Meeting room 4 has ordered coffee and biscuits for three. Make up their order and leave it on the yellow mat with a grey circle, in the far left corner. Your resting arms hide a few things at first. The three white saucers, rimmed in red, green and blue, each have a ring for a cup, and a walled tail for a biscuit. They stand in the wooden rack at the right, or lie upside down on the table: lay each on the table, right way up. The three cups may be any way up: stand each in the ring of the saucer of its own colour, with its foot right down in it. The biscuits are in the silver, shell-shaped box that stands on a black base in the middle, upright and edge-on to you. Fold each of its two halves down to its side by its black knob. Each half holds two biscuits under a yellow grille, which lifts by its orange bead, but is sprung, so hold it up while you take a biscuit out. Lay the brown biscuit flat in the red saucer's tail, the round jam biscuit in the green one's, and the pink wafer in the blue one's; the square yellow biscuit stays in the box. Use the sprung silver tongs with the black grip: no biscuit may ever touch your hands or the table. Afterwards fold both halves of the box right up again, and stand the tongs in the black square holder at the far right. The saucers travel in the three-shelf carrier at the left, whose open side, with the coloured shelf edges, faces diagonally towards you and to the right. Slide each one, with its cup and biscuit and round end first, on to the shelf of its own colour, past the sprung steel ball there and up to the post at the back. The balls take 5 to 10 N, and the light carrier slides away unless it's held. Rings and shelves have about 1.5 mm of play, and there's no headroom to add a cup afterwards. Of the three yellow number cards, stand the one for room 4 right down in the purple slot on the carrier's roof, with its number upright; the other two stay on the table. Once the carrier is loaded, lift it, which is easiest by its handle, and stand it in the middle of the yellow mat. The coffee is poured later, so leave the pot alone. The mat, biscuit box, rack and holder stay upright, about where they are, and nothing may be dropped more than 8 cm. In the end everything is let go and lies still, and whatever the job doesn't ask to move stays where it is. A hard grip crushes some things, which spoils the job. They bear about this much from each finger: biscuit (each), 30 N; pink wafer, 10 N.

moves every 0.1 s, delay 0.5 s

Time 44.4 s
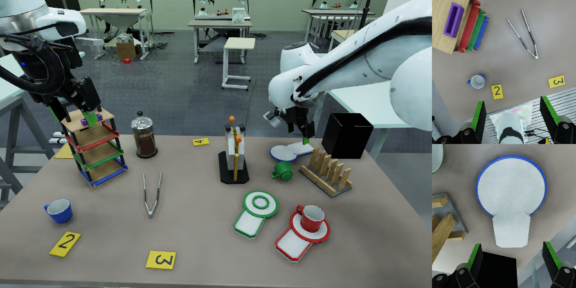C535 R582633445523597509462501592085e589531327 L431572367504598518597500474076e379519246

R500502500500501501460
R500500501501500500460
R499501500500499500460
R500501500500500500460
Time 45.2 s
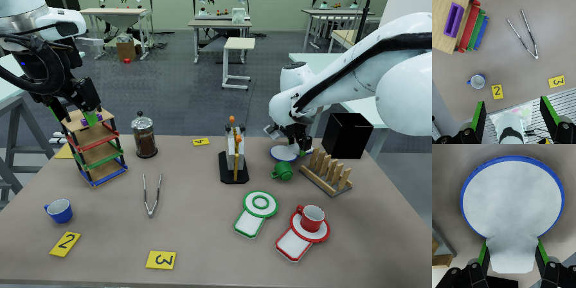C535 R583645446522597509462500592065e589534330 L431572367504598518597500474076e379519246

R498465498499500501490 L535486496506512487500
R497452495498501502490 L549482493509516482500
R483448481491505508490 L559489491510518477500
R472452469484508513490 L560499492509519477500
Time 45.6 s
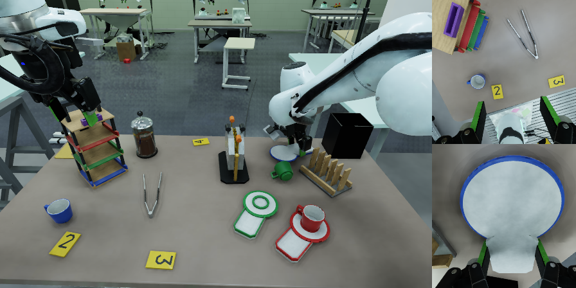C535 R583645445522597509462500593065e589534329 L432571368505598518596500473076e378520246

R463456462480509517490 L563509494507520475500
R464458463480509518490 L563513493506520475500
R462462460480510520490 L559521493504519475507
R461464459481511520490 L556527493502518476507
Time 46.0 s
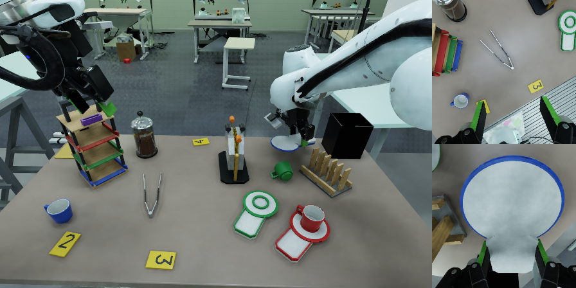C535 R579626440515599500467505594065e591530326 L454564365537590524583480449076e369523248

R459467458482511522490 L545528495500515481508
R458467456482511523490 L537524499500511485500
R458469455482511525490 L522514500501507490500
R458471455483511525490 L513510500500504493500
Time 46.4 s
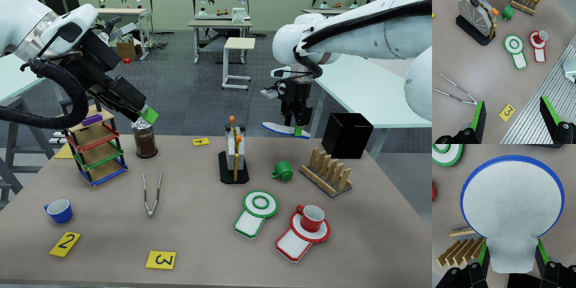C535 R563609423486595471476525594064e595528325 L479571361571569514555460427079e359526262

R457475455485512526490 L504503500500501497500
R457476454486512526490
R458479454488513527490 L499498501
R458482455489513528490 L498499501
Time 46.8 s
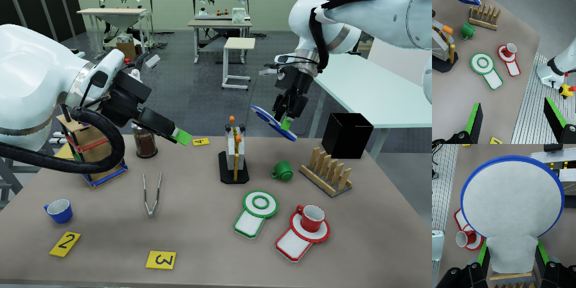C535 R547597407454576454479541589064e599525321 L492580360583556503535451420084e354527279

R459487456490513529490
R459490457491512529490
R465494465493511524490
R470495470494509520490
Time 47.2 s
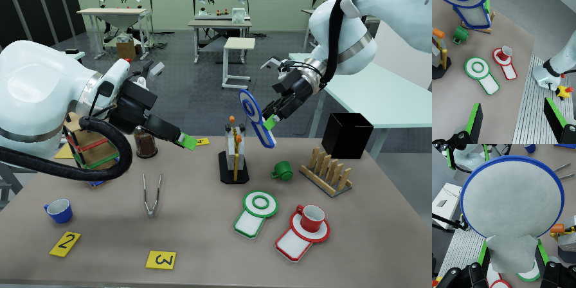C535 R529587388423542451476551583064e602518311 L494581360584554502533450420084e353528284

R481494482497506513490
R489496489498504508490
R497496497500502503490
R499496499
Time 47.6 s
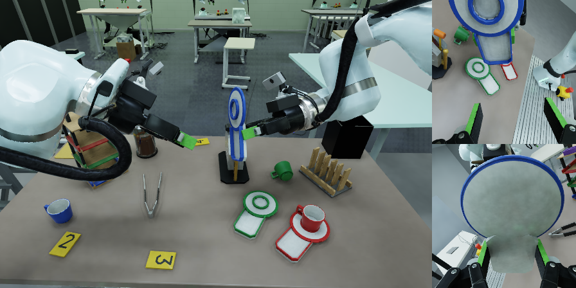C535 R512583371407501463469551580064e602514301 L493581360584554502533450420084e353528284

R500498500
hold
hold
hold
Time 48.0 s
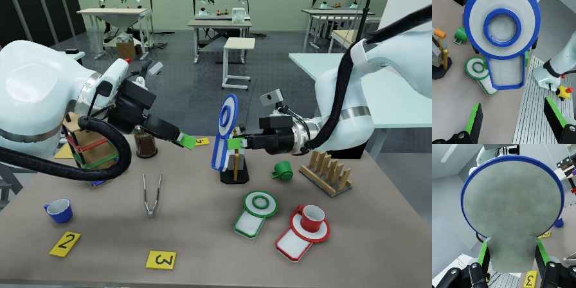C535 R507582365406488469467550580064e602513299 L493581360584553502533450420084e352528284

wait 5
L506503500
L511507500500501499500
L523515502500502498500
L531520504
L530517504
L524513503500500499500
L514508503
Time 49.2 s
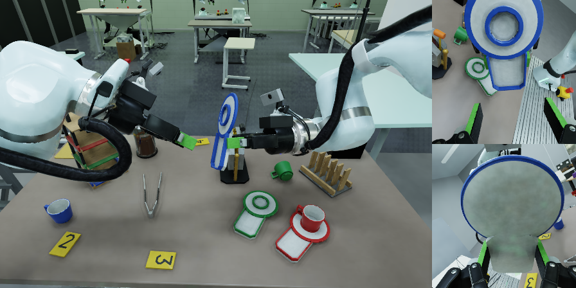C535 R507581365406488469467549580064e602513299 L495582359585553502533450420084e354528287

L510507502
L507502501500500500460
L503501502500500500460
L501501502500500500460
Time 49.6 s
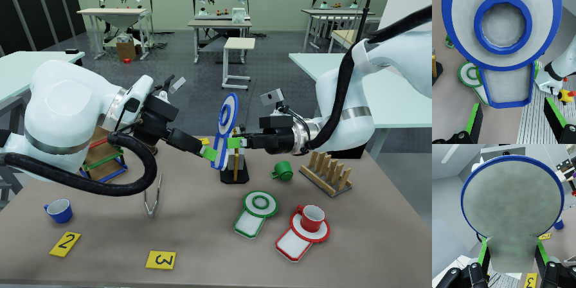C535 R507581365406488469467549580064e602513299 L506589360586551501531450419084e359527299

L501500501500500500460
L501500500500501500460
L501500500500501500460
L501500500500501500460
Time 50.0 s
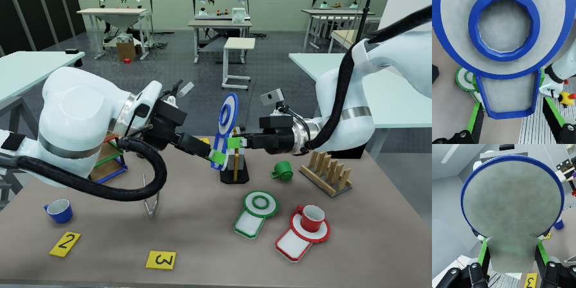C535 R507581365406488469467549580064e602513299 L508590360586551501531449419070e361527303

hold
hold
hold
R500500499500499500525
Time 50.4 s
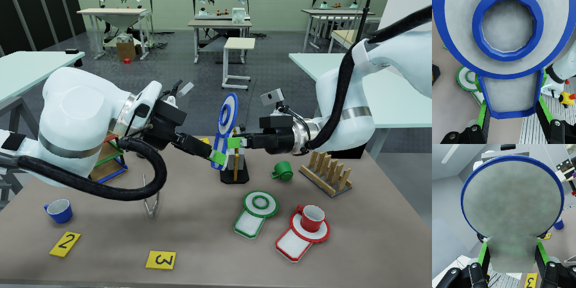C535 R507581365406488469467549580064e602513299 L508590361586551501530449419064e361527303

R500499499500499500525
R500499500500499500525
R500502502500501500517 L499499503
R508503504500501500507 L499500502
R516503506
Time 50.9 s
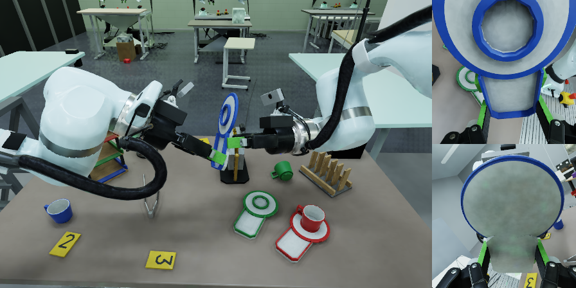C535 R507581365406488469467550580064e602513299 L508591361586551500530449419064e361527303

R531504510
R540505513
R541511519498501492500 L498504499499497504490
R537516522496503483500 L497509498498495507490
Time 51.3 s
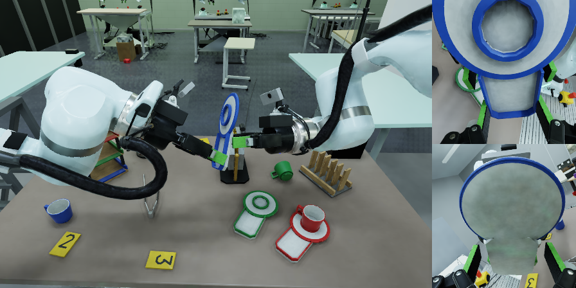C535 R508582366406488469467549581089e602513299 L509590361586551500530449419064e361527303

R525518522495505474500 L495521495497490515490
R519518520493506471500 L494528493495486520490
R516521521492506470500 L492535492493484524490
R517522522491506470500 L492534491491483525490
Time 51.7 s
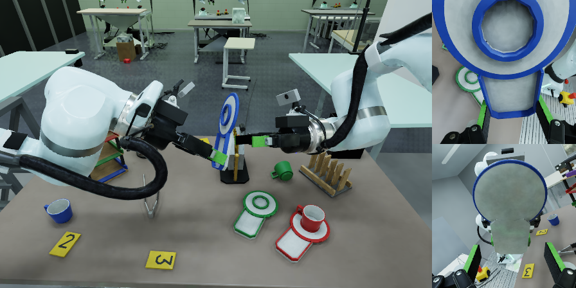C535 R524586372404494471472554580089e605513299 L508591360585553501533449420064e365524299

R518522523491506470500 L490532492489483524490
R518520522491506470500 L490532492488483524490
R517520522489506471500 L491533492487483522490
R518522523488507471500 L492533493486483522490
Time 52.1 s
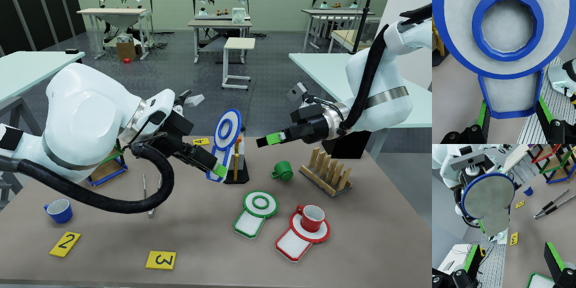C535 R532593380406526477500566575089e606512295 L506603358568573510558455432064e378516288

R519522524487506471500 L493533492484483520490
R519520524487506471500 L494532493483483519490
R519519524486506472493 L493533493482483518490
R519520524486506473493 L493534492481484517490
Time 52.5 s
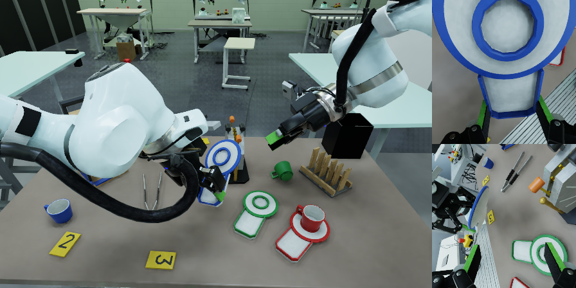C535 R541603390427564478541568561089e604513297 L501619353533594507588472461064e399510280

R519520523485506473492 L497529494485489511490
R519518524484506473500 L500525497491493506490
R519517524483506474500 L500517498496497502490
R519516524483506474500 L500513499
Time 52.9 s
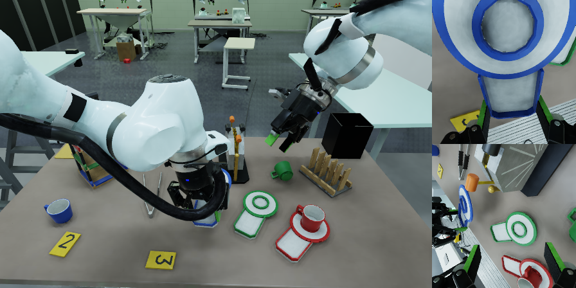C535 R549613399455584469572554543084e601519310 L498634349506599487599492490064e415512287

R516513521485505478500 L502505501
R512509518488504482500
R508504513492503489500
R506501509495502493500
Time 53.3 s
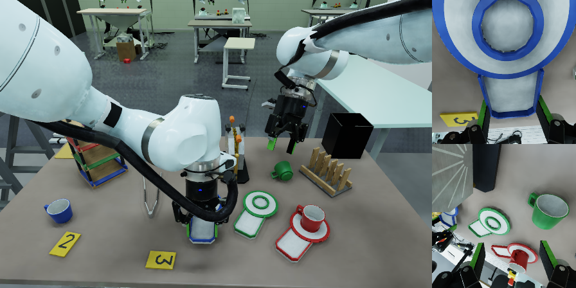C535 R556620407482587454590533527079e596531327 L497644347499597476600501499064e424514293

R502498504499501497500
R501498501
hold
hold
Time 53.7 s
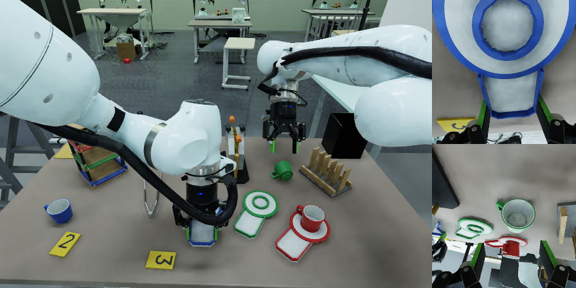C535 R561626413500579439598513517079e590551343 L497645347499597475600501499064e425515294

hold
hold
hold
hold
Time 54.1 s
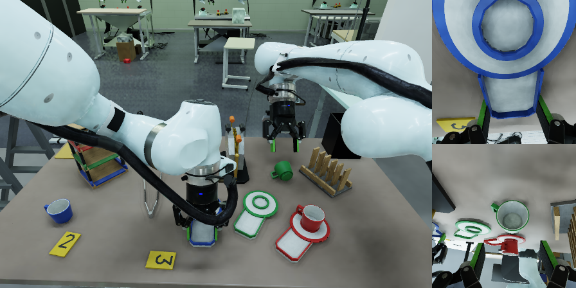C535 R562626414502578438598510516079e589557347 L497645347499597475600500499064e425515294

L500500500500499500520
L500500500500499500520
L499500500500500500520
L499499500500500500514
R500508497 L500492501
R500516494 L500485501
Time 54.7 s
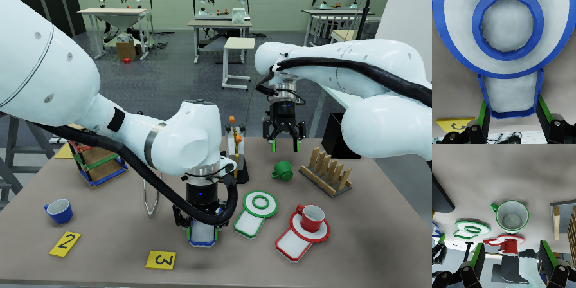C535 R562626414502578438598510516079e589557346 L497645347500597475600500499067e426515294

R501527489 L499473501
R501532487 L498466502
R501526489 L498471502
R500517493 L498482501
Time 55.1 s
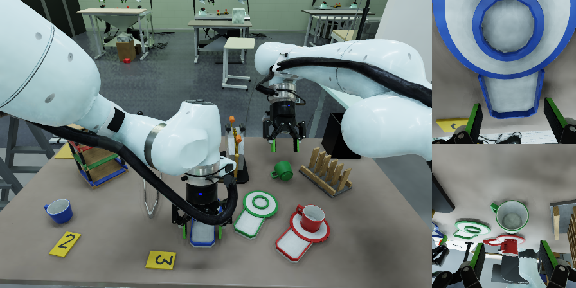C535 R562628413502578438598510516079e589555346 L497644348500597475600500499084e424514293

R500505497500500500460 L498495500
R500501499500500500460
R500500500500500500460
R500500500500500500460
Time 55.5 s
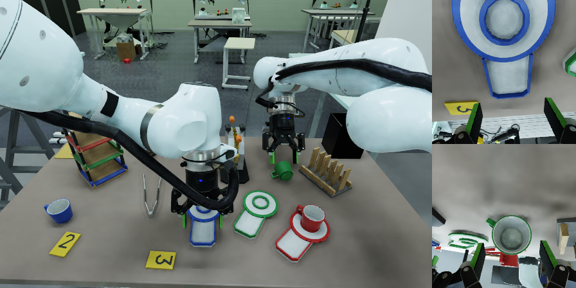C535 R562639409502578438598510516079e589552344 L497632348500597475600499499085e421513292

R500500500500500500460
R500500500500500500460
R499500500500500500460
hold
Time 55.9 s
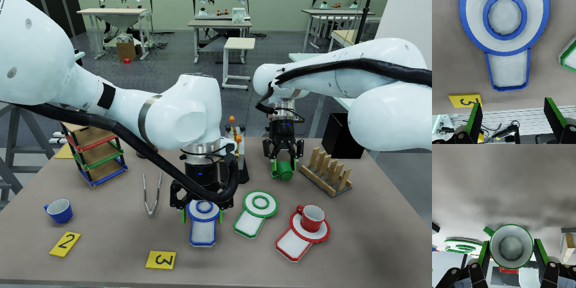C535 R562640409502578438598510516055e589551343 L497631349500597475600500499085e420513291

hold
hold
hold
R500492500 L492496501501497500500
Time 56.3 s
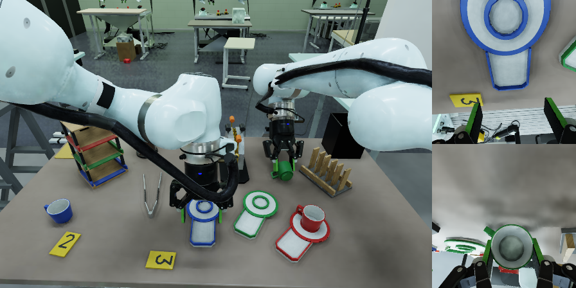C535 R562640409502578438598510516055e589550343 L497631349500597475600500499085e418512290

R500483500 L484492503502494500500
R498466497503502500490 L462483505503487500500
R496456494506505501490 L448477507504481500500
R490469486513509501490 L436476508505478500500
R490490485513508501490 L463487504503488500500
R487506479517510501490 L463490504503488501500
R491504487512508501490 L481496504502491502500
R489499481518511500490 L457491507503486501500
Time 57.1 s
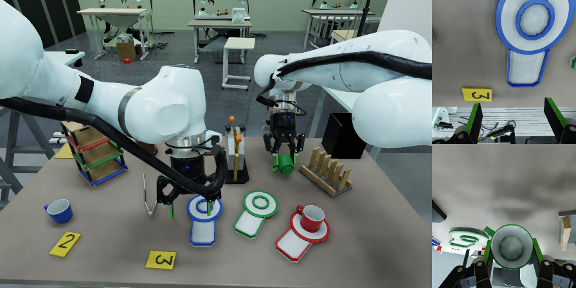C535 R561626408499583444599509512055e590541336 L480623352504598480597500523085e407511283

R485499477523516498490 L446491506503479501500
R479503471529518496490 L429493511505476503500
R482501467528517494490 L430493508505476503500
R483502475527517492490 L435500508504476504495
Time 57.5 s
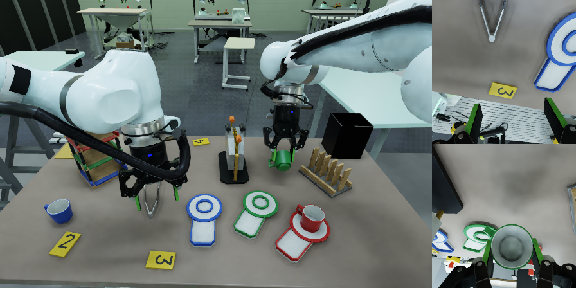C535 R556625403492592461600509502055e593526320 L467619354506599484593500537085e395510273

R484503478525516491490 L433504510503476504495
R490502484515510494490 L461503506502487502495
R493500487513509494490 L463507506503487502500
R497498495510508495490 L480506504502491502500
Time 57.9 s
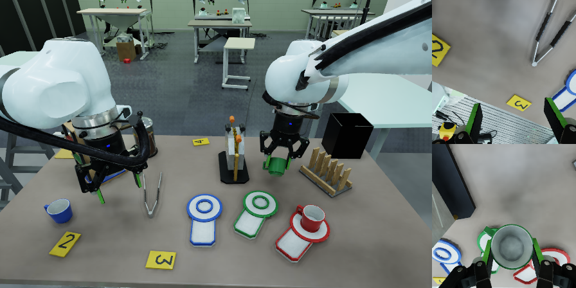C535 R549624393493600498598507481055e598513297 L442616357507599492575500566085e387513261

R489499485515509492490 L457511507502487503500
R493499487511508494490 L477505504501491501500
R491499486515510490490 L468510505501490502500
R494499491510508493490 L486507503501494501500
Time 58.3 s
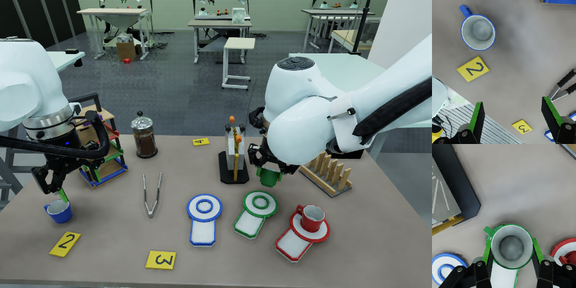C535 R544624387504597524593505465055e602510283 L422617360505600497554500584079e386515252

R488498486515511489490 L473510506501491502500
R489499485515513489490 L478507505501491501500
R485498482518513487490 L478508504501493501500
R490499488511508492490 L493503502
